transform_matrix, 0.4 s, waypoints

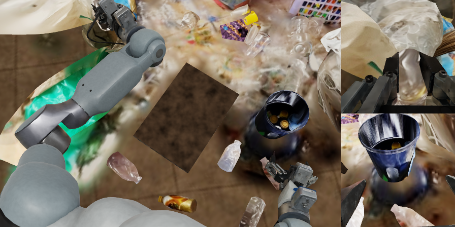R 422 -206 226, 79 13 -59, 18 -98 1, 101. L 552 568 332, 34 88 -33, 94 -34 6, 24. Camera 113 52 1189, 25 14 -96, 48 -88 0
right matrix: 0.581 0.176 0.795 0.422 0.115 -0.984 0.133 -0.206 0.806 0.014 -0.592 0.226; gripper: 0.101
left matrix: 0.063 0.939 0.338 0.552 0.334 -0.339 0.880 0.568 0.941 0.057 -0.335 0.332; gripper: 0.024

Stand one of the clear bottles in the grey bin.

left matrix: 0.055 0.942 0.330 0.548 0.335 -0.328 0.883 0.572 0.941 0.062 -0.334 0.236; gripper: 0.000
